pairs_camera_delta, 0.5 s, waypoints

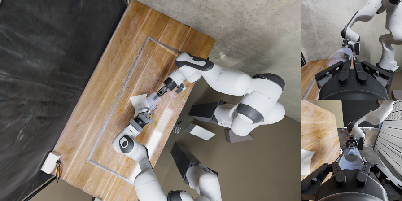R 23 -9 1113, -72 69 -4, -1 -6 -100, 67. L 17 43 1110, 69 -73 5, 73 69 -4, 7. Camera 1392, 0 -6 -100

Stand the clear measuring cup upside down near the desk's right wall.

R: position x=+0 y=+0 z=+0 rotation rx=+0.1 ry=-0.1 rz=-0.3 grip=-40 | L: position x=+1 y=+0 z=-1 rotation rx=+0.5 ry=+0.3 rz=+0.3 grip=+23
